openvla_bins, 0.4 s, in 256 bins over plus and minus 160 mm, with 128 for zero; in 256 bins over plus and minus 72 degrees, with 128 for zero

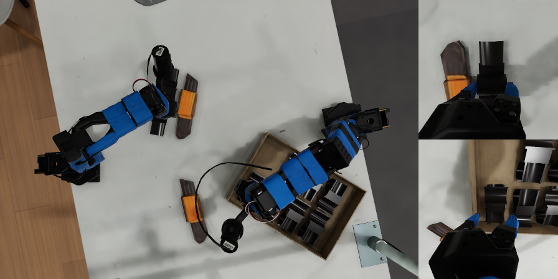R 92 118 645, -5 5 100, 87 50 2, 49. L -110 -70 667, 0 1 100, -98 -22 1, 41. Camera 710, -1 -2 -100

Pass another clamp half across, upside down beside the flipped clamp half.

128 128 137 129 129 128 110 129 129 135 129 129 128 40
